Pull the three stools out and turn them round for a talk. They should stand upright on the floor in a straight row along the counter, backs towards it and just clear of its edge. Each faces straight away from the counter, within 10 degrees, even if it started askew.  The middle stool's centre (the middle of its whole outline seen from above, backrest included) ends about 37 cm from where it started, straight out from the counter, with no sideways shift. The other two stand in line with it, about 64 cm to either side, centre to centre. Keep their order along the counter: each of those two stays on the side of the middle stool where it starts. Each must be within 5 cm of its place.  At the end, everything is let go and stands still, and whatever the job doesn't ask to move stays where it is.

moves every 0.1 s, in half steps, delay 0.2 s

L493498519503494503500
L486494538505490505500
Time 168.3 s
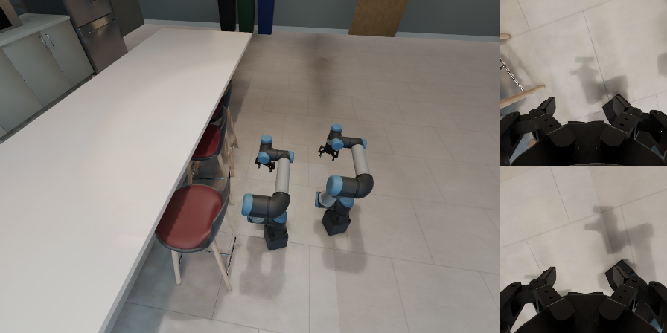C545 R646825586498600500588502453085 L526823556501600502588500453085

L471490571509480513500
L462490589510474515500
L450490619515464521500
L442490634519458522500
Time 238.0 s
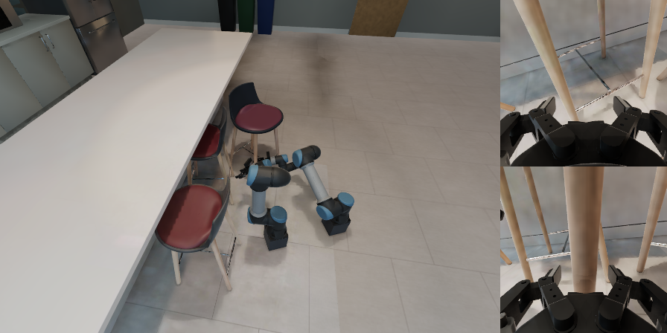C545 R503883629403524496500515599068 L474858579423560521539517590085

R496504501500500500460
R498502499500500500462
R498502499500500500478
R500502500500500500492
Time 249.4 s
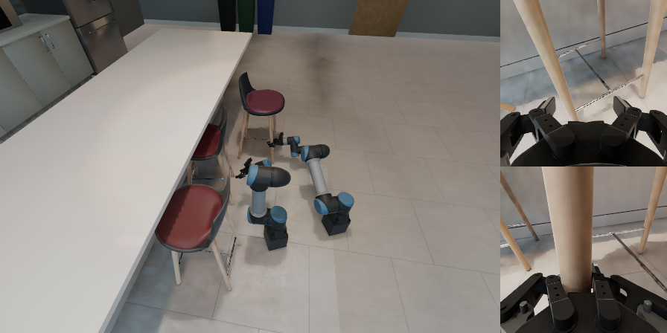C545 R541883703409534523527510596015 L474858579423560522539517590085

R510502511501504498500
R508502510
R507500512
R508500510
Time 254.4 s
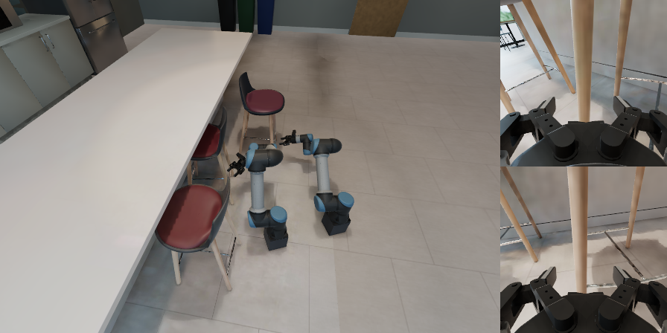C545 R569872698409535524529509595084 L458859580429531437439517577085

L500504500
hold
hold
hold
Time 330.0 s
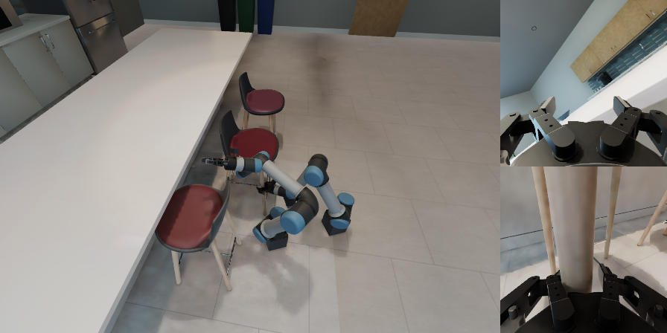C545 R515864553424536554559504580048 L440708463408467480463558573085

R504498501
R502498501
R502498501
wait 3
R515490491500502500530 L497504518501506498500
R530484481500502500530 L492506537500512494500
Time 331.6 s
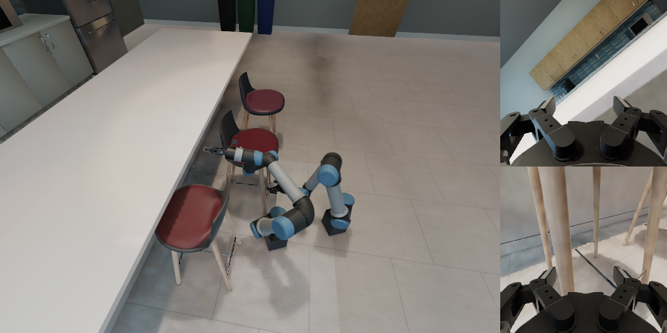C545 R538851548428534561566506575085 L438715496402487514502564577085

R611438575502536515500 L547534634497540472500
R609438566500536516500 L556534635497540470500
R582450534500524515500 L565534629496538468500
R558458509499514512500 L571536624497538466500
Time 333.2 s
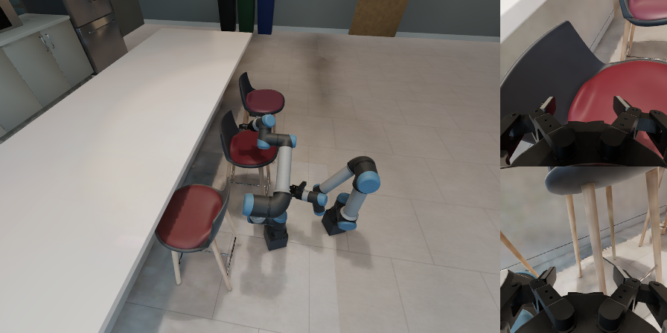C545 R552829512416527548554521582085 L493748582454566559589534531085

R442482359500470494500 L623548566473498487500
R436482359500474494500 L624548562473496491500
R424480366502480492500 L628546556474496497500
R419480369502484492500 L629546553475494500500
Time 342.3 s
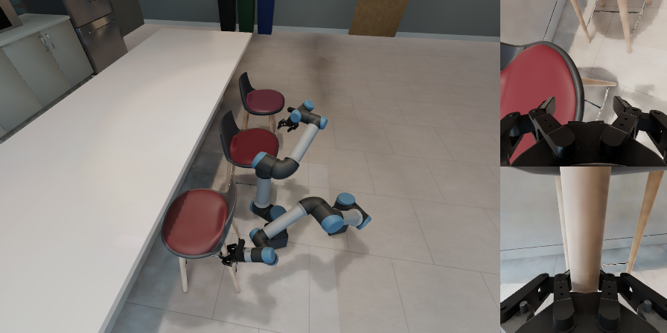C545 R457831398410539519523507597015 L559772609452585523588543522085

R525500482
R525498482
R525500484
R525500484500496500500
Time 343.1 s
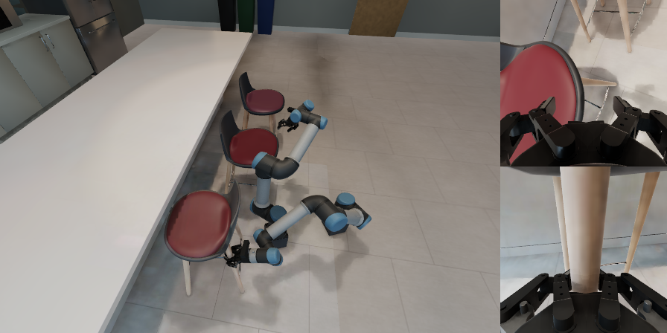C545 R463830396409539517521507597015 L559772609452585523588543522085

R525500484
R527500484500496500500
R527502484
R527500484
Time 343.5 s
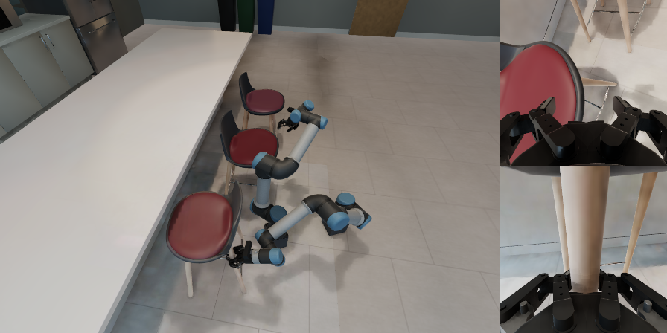C545 R466830395409539516520507598015 L559772609452585523588543522085

R525498484500496500500
R527498484
R527500484500494500500
R527500484
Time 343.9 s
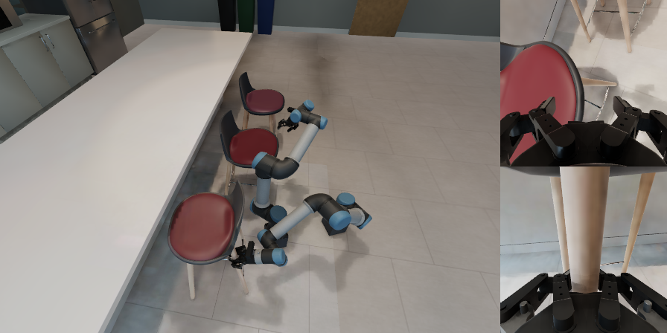C545 R469830394409539515519507598015 L559772609452585523588543522085

R526498486
R526496486501496498500
R526498486
R526498486
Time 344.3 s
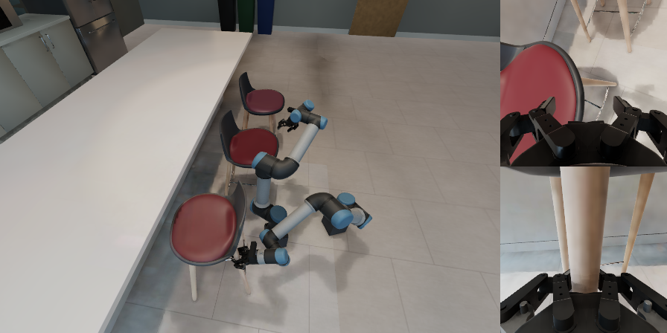C545 R473830393409539513517506598015 L559772609452585523588543522085

R526498486499496502500
R528500487
R526500488500494500500
R526502488
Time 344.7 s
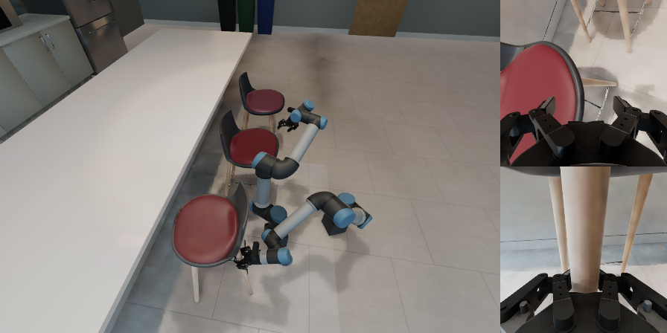C545 R476830393409539512516506599015 L559772609452585523588543522085

R526502488
R528500489500496500500
R528502489
R526502488500494500500
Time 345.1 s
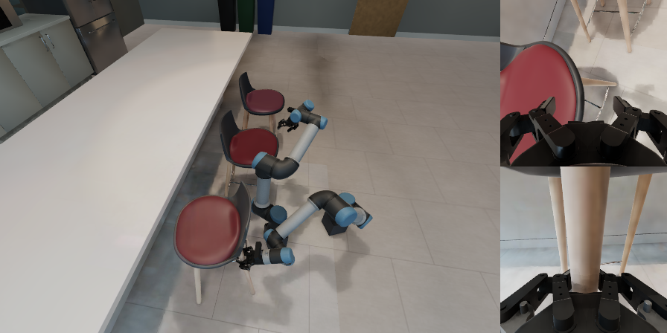C545 R479830392409539511514506599015 L559772609452585523588543522085

R519502491
R519500491
R519500492500496500500
R519500491
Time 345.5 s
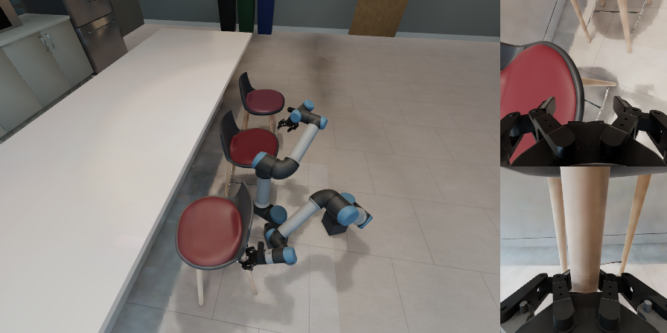C545 R482830391408539509512506599015 L559772609452585523588543522085

R519500492
R519500492
R519500492500496500500
R517502492
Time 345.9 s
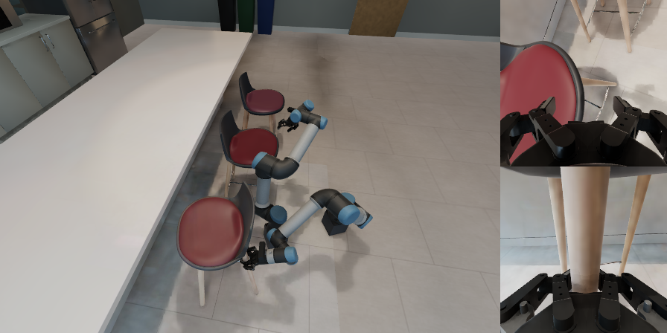C545 R484830391408539508511506599015 L559772609452585523588543522085

R514502493
R514500495
R514500495
R514500493501496498500
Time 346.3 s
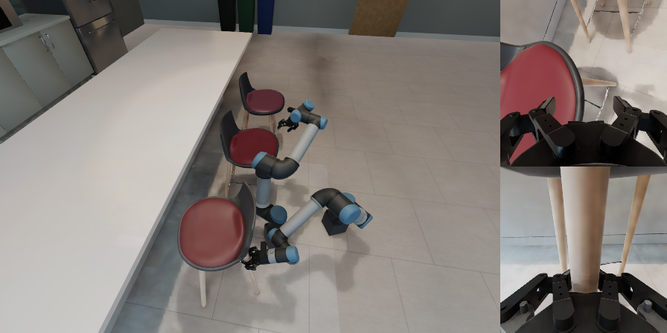C545 R486830391408539507510506599015 L559772609452585523588543522085

R514500493
R512500493
R512500495
R512502495
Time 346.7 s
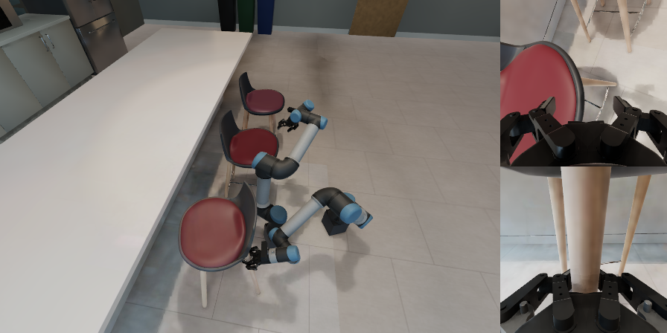C545 R487830391408540506509506599015 L559772609452585523588543522085

R514502495
R512502495
R512500495
R512500495
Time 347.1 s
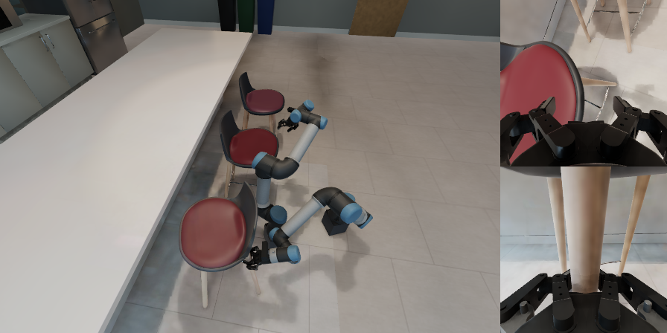C545 R488830391408539505508506599015 L559772609452585523588543522085

R514500495500496500500
R514500495
R511500497
R507502498
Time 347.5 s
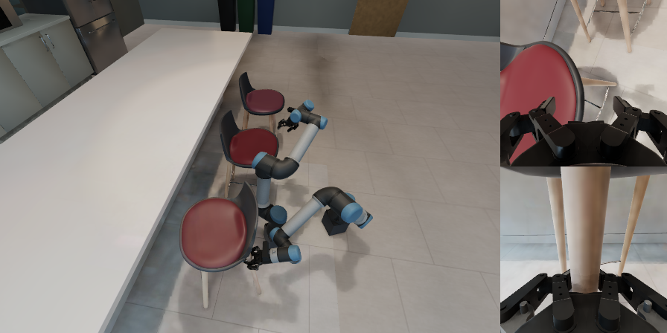C545 R489830391408539505508506600015 L559772609452585523588543522085

R507502498
R505502495
R505502495
R500500500
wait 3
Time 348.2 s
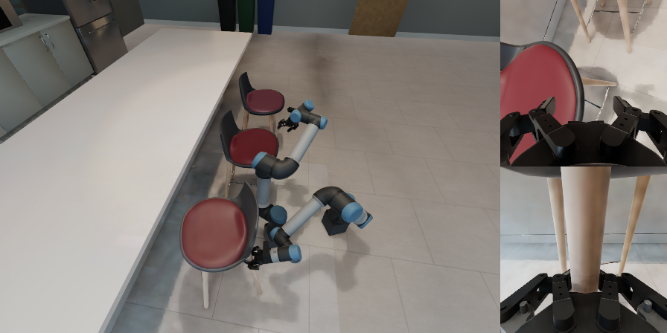C545 R489830391408539504507506600015 L559772609452585523588543522085

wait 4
R504500499
R507502498500502500500
R511502499
R513502497500500500500
R518502496500496500500
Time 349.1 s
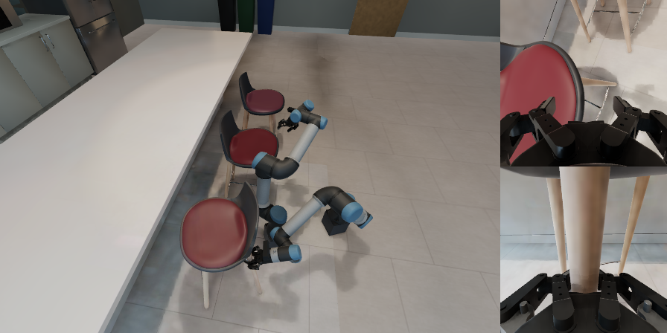C545 R490830391408539505507506600015 L559772609452585523588543522085

R519502497
R521502497500496500500
R521502497500496500500
R521502497500494500500
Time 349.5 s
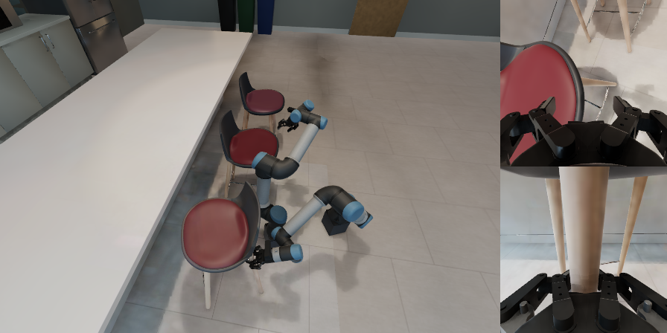C545 R492830392408539504507506600015 L559772609452585523588543522085

R521502497
R521500499501496498500
R520498501501496498500
R520498503
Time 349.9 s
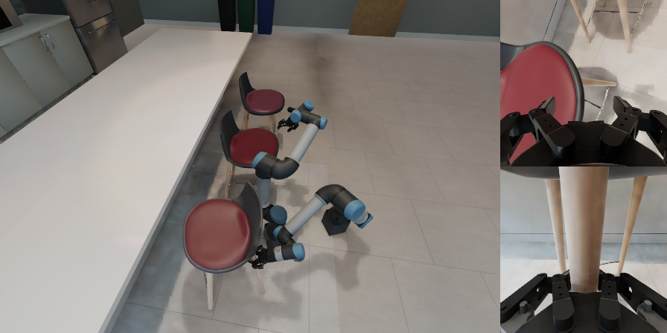C545 R495830392408539502504506600015 L559772609452585523588543522085

R519500505500496500500
R517498507
R517498507500496500500
R516500508
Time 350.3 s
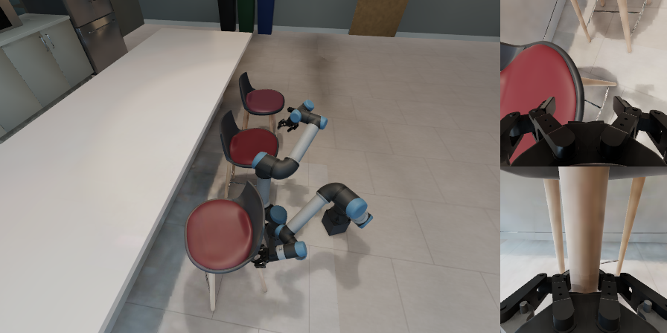C545 R498830393408540500502506600015 L559772609452585523588543522085

R516500510500496500500
R515500512
R513498512502496501500
R513500514
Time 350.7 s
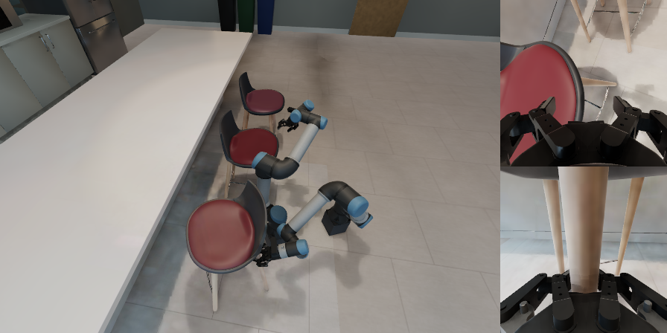C545 R501829394408540498500506600015 L559772609452585523588543522085

R512500516500496500500
R512500518
R512502518
R509502519502498501500
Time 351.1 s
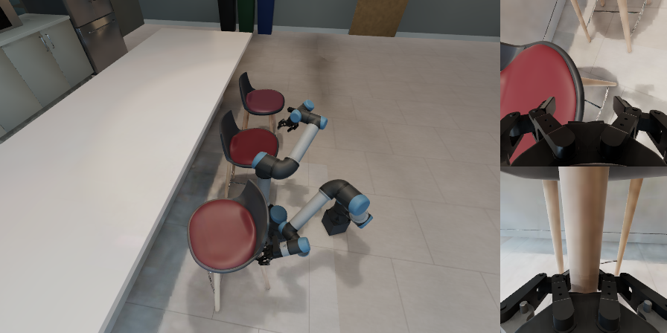C545 R503829396408540496498506600015 L559772609452585523588543522085

R511502521
R509502521
R509504521
R509504521501498498500
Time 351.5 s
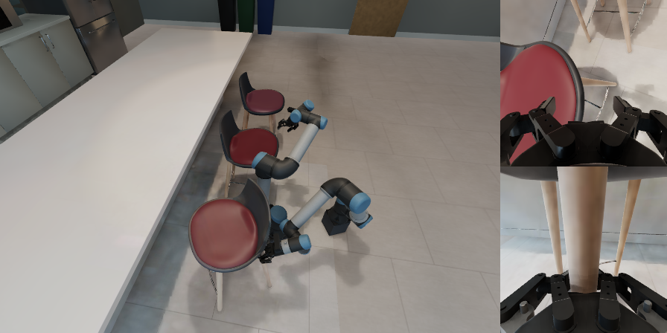C545 R505829398408539494496505600015 L559772609452585523588543522085

R508504523
R508504523
R507504522502500501500
R506502524
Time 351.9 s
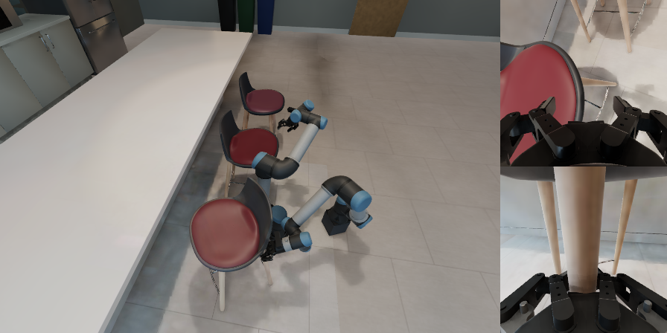C545 R507829401409540493495506600015 L559772609452585523588543522085

R506502524
R505504526502500499500
R505504526
R505502526502498499500
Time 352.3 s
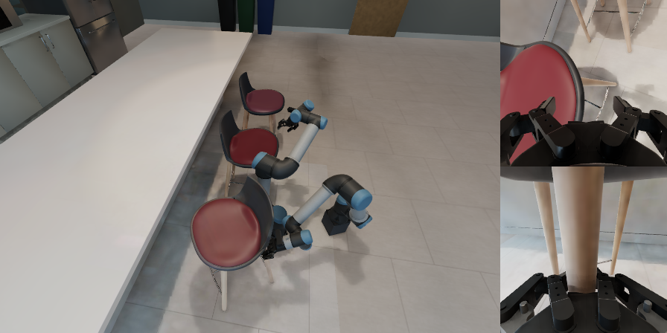C545 R508829404408539492494505600015 L559772609452585523588543522085

R505502526
R505502528
R503504528
R503502528
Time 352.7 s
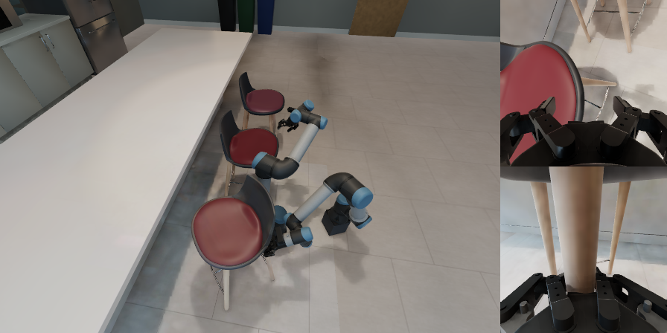C545 R509829408409540491492504600015 L559772609452585523588543522085

R503502528502500501500
R503502530
R503502530
R503502530501500498500
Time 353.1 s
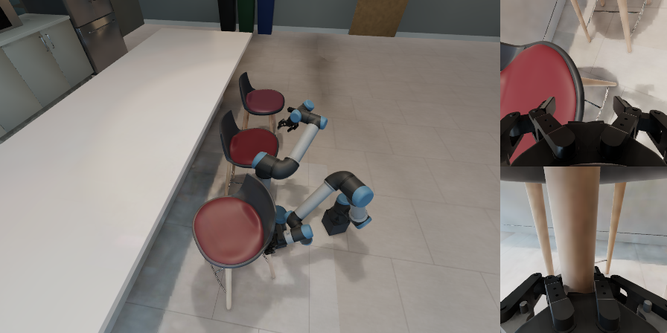C545 R510829411409540491492504600015 L559772609452585523588543522085

R501502529
R500502531
R500502531502500501500
R500504533
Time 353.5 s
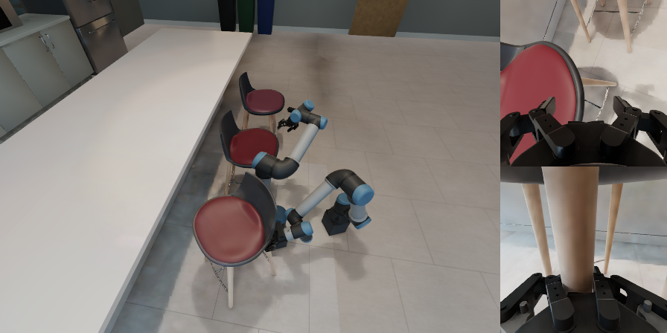C545 R511828415409540490491504600015 L559772609452585523588543522085

R500504533
R498504532
R498504532502500499500
R498504532
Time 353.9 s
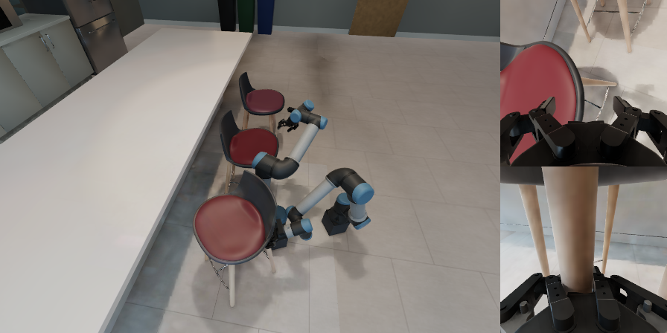C545 R511828419409540489490504599015 L559772609452585523588543522085

R497504534
R497504534
R497504534
R498506524
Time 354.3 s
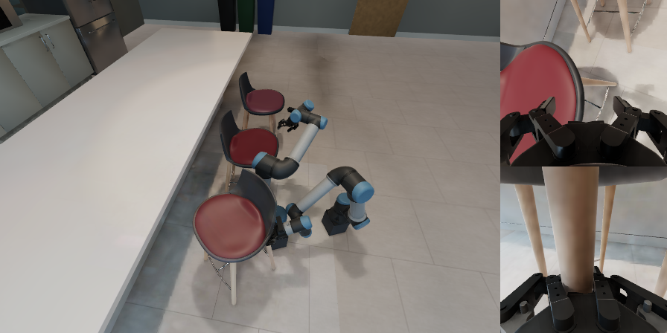C545 R511828424409540489489503599015 L559772609452585523588543522085

R496506524502500499500
R496506524
R497506526
R498506522
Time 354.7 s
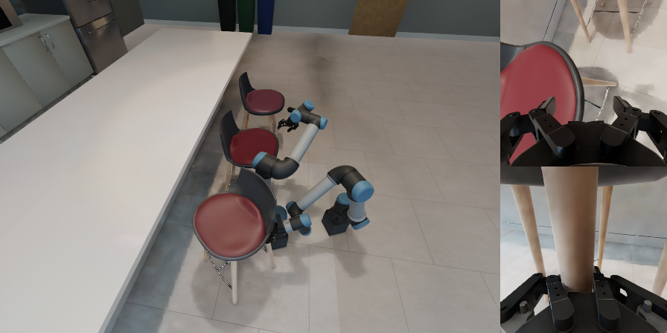C545 R511828427409540489488502599015 L559772609452585523588543522085

R496506522
R496504524
R496504522
R497506520
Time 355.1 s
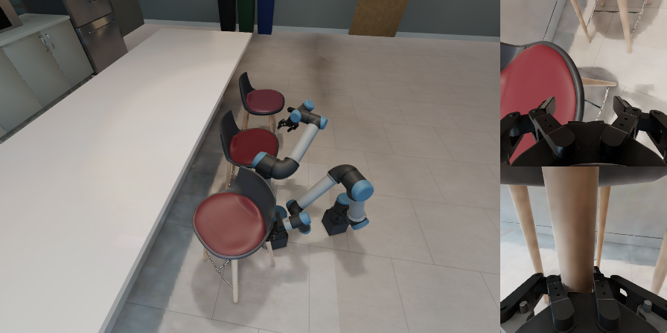C545 R510828430409540489488502599015 L559772609452585523588543522085

R497506518
R497506518502500501500
R497506518
R498506516
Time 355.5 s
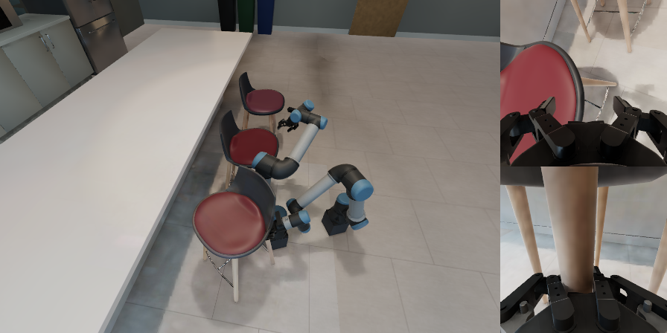C545 R510828432409540488488502599015 L559772609452585523588543522085

R498506516
R496506514
R496506514
R496506514
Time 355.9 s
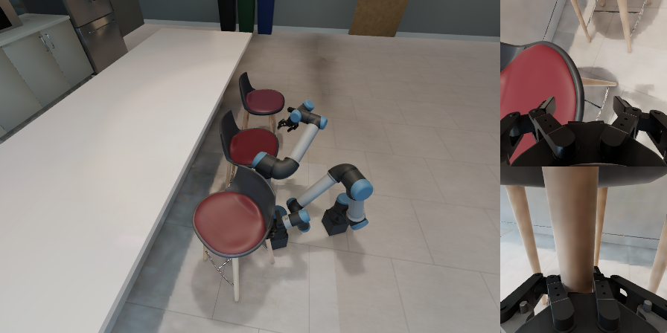C545 R510828433409540488488502599015 L559772609452585523588543522085

R498506514
R498506514
R498506514
R496506514
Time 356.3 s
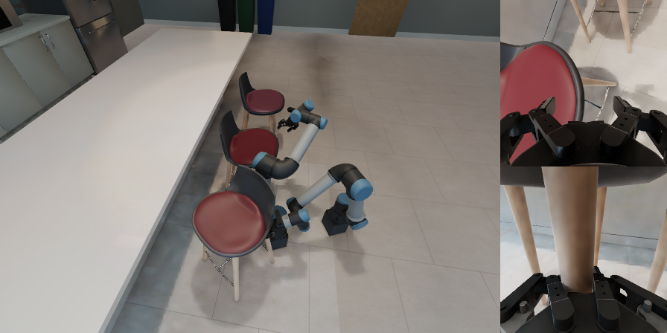C545 R510828434409540488488502599014 L559772609452585523588543522085

R497508512
R499508512
R498508514
R498508514
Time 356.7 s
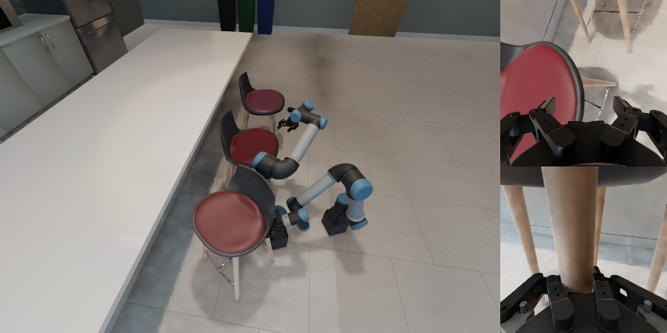C545 R510828435409540488488502599014 L559772609452585523588543522085

R496506514
R497506512
R497506510
R498506508
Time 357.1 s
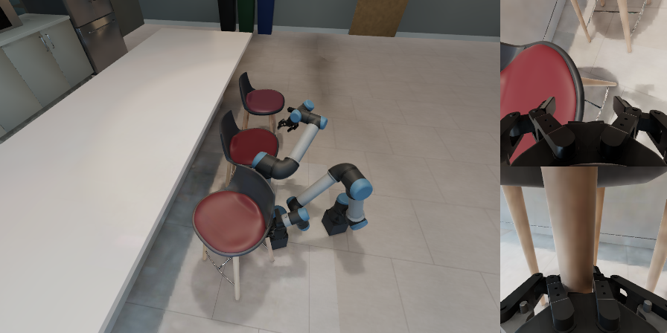C545 R510828436409540488488502599014 L559772609452585523588543522085

R498506508
R500500500500500500500
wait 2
R499502504
R499502504
hold
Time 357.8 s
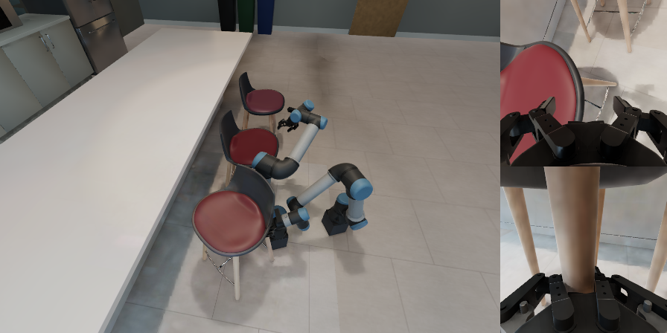C545 R510827436409539488488502599014 L559772609452585523588543522085

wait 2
R499502502500500500540
R499502502500500500540
R500502500500500500539
R500504500501500498525
R500504500501500498513
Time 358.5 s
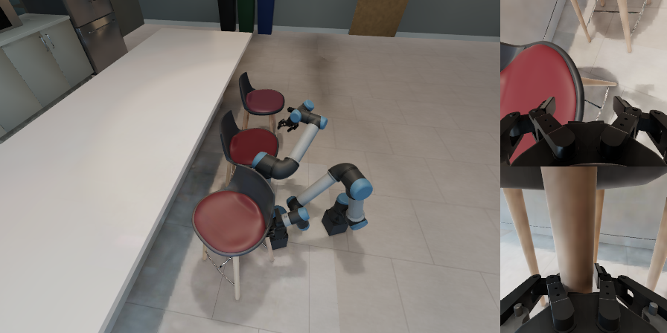C545 R509827436409539488488502599035 L559772609452585523588543522085

hold
hold
hold
hold
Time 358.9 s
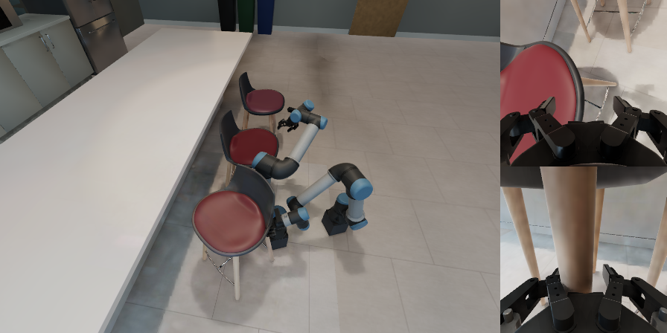C545 R509827436409540488488502599055 L559772609452585523588543522085

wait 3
R516494502500500500530
R532486502500500500530
R563470506500500500528
R581464505500500500515
R596462498
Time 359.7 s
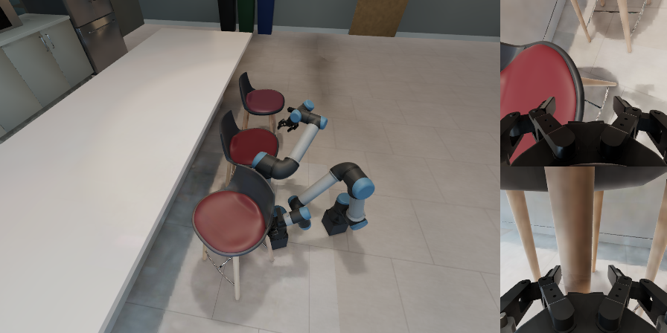C545 R513826436409540488488502599076 L559772609452585523588543522085

R596468490
R575484474
R555498463501498498500
R531520436
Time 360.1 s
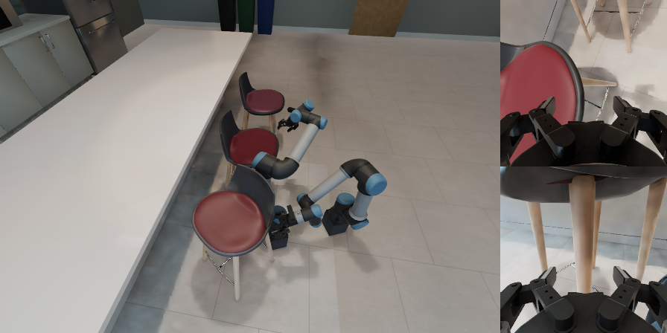C545 R529820436409540488488501599084 L559772609452585523588543522085

R522532417503496497500
R498542404502500499500
R482542404502504501500
R454540415501516504500
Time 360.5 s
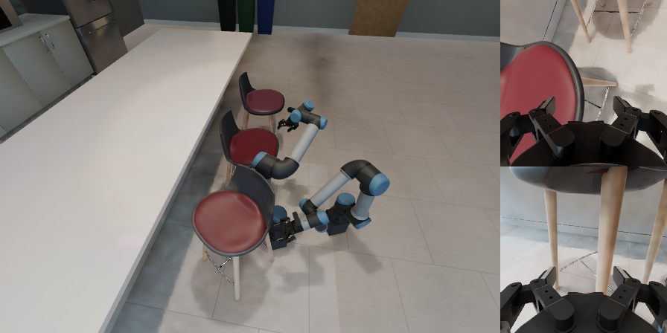C545 R534824422410542488486500599084 L559772609452585523588543522085

R435534423502524507500
R416540428504534509500
R408548424506538510500
R405556421501540511500
